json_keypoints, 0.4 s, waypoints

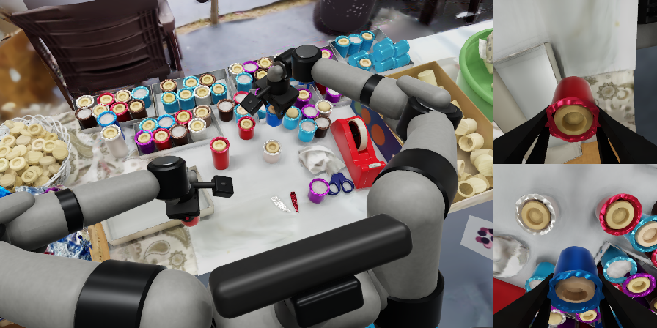R 521 -207 117, -2 0 -100, 93 36 -1, 44. L 311 95 119, -2 0 -100, -98 21 2, 44. Camera -73 86 900, 50 -18 -85, -33 -94 0
{"right": {"points": [523.0, -207.3, 237.4, 491.2, -218.5, 117.9, 551.1, -195.3, 117.0]}, "left": {"points": [313.4, 95.0, 239.4, 279.9, 101.7, 120.0, 342.1, 88.2, 118.8]}}

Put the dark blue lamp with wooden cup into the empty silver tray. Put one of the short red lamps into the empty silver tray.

{"right": {"points": [523.4, -208.9, 236.5, 497.1, -218.2, 116.6, 547.7, -198.9, 116.3]}, "left": {"points": [338.8, 147.3, 241.5, 310.5, 150.9, 121.5, 367.3, 145.0, 121.5]}}
